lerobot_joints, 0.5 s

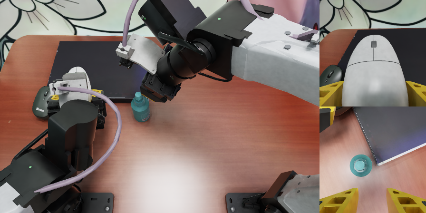R joints 45 84 69 -45 -5 -22, 245 37 167, 27 41 -87, 91 -39 10, 29. L joints -34 29 8 -9 -45 -13, 237 213 126, 91 24 -35, 20 -97 -15, 60. Camera -29 18 581, 46 1 -89, 0 -100 -1
{"right_j1.pos": 44.6, "right_j2.pos": 84.5, "right_j3.pos": 68.5, "right_j4.pos": -45.3, "right_j5.pos": -5.3, "right_j6.pos": -21.7, "right_grip.pos": 31, "left_j1.pos": -34.3, "left_j2.pos": 29.1, "left_j3.pos": 7.9, "left_j4.pos": -8.8, "left_j5.pos": -44.7, "left_j6.pos": -13.1, "left_grip.pos": 64}

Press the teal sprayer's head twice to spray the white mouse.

{"right_j1.pos": 50.3, "right_j2.pos": 104.6, "right_j3.pos": 97.5, "right_j4.pos": -71.6, "right_j5.pos": 0.1, "right_j6.pos": -2.6, "right_grip.pos": 8, "left_j1.pos": -35.3, "left_j2.pos": 29.6, "left_j3.pos": 7.4, "left_j4.pos": -8.1, "left_j5.pos": -47.3, "left_j6.pos": 59.4, "left_grip.pos": 57}
